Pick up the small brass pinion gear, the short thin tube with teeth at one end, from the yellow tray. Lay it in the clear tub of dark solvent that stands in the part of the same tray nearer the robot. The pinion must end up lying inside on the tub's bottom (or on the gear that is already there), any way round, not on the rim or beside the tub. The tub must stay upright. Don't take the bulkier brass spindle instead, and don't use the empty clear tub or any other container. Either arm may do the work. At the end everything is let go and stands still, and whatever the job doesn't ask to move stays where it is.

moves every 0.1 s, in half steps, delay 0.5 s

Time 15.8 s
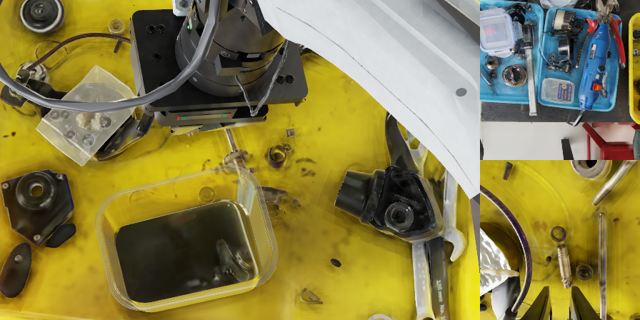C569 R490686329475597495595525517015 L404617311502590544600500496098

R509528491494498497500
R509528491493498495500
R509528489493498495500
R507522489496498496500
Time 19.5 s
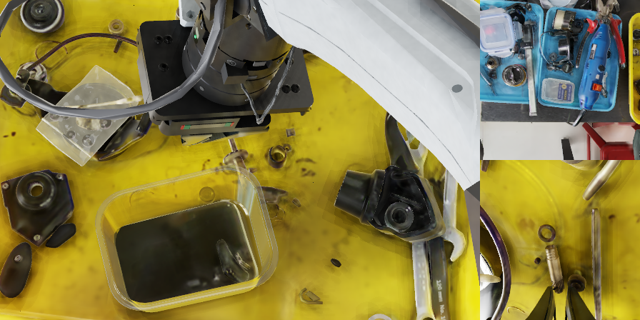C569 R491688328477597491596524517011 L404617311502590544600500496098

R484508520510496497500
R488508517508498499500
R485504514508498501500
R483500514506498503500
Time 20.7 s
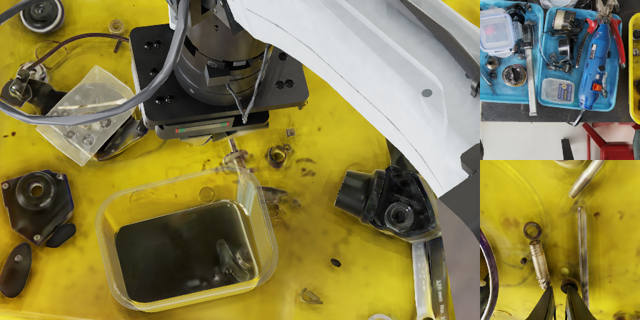C569 R493689328490599494597511520011 L404617311502590544600500496098

R492478501502506496500
R487476509503506494500
R478476522508504497500
R472484527512504501506
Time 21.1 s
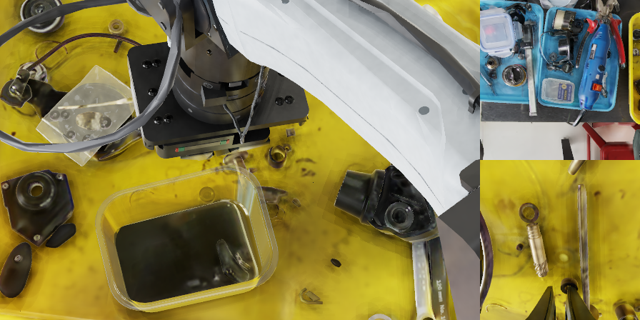C569 R493689326493600496598508520011 L404617311502590544600500496098

R480492520508502501506
R481492516506502501500
R479492514506502503500
R479490516508502503500
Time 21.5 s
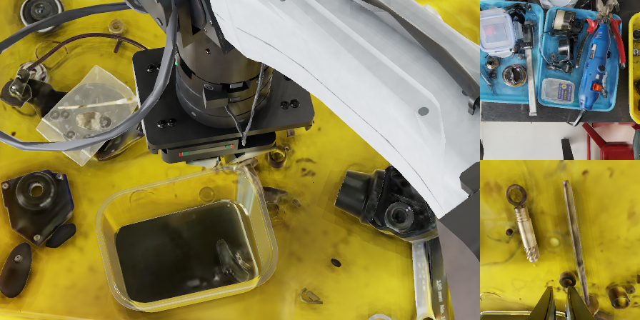C569 R494687325497600494598504518011 L404617311502590544600500496098

R479490514508502503500
R483492512506502503500
R489496507
R494498505
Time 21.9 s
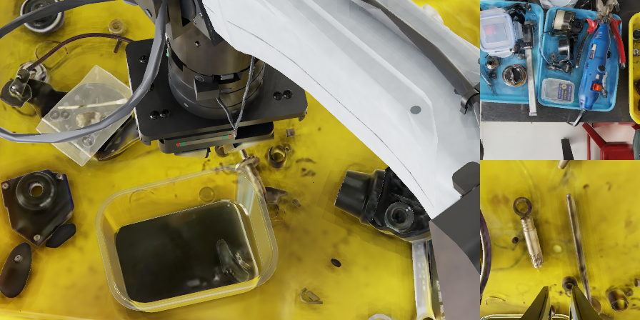C569 R494687326498600494598503518016 L404617311502590544600500496098

R496500504
hold
hold
hold
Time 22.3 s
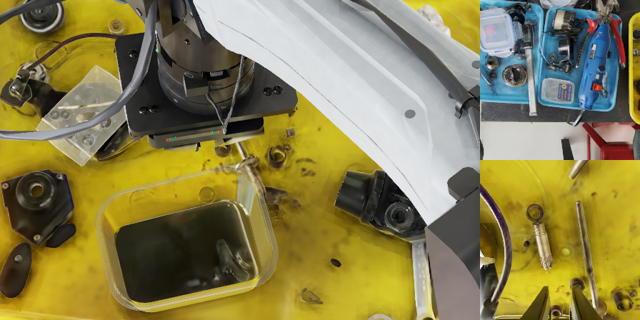C569 R492686327497600496598504518016 L404617311502590544600500496098

hold
R502498502497500514500
R504496504495500527500
R510496495489498531500
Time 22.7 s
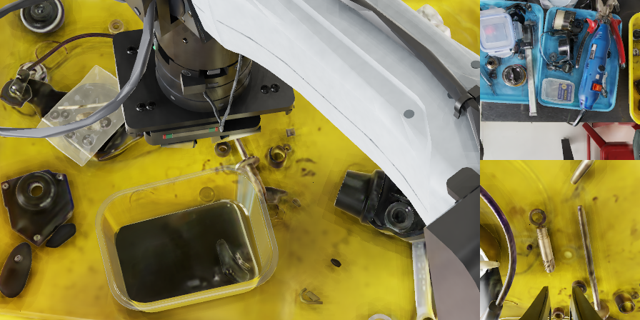C569 R492686327497600497598504517016 L404617311502590544600500496098

R514480497487498535500
R506468503493496529500
R500472502496496519500
R496472500499496512500
R494476501499496510500
R494476505501496508500
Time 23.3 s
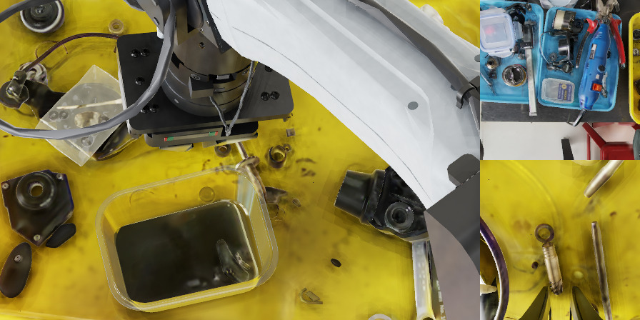C569 R491689329485599495597516516016 L404617311502590544600500496098

R494478505501496508500
R498482502501496506500
R502486498498496504500
R504488498
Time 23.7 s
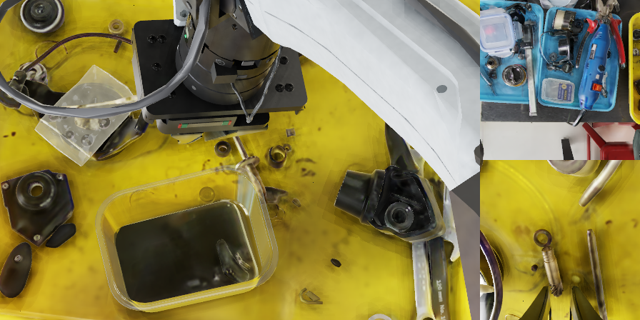C569 R491689329480598493597521515016 L404617311502590544600500496098

R504488500
R504488500
R502488500
R502490502
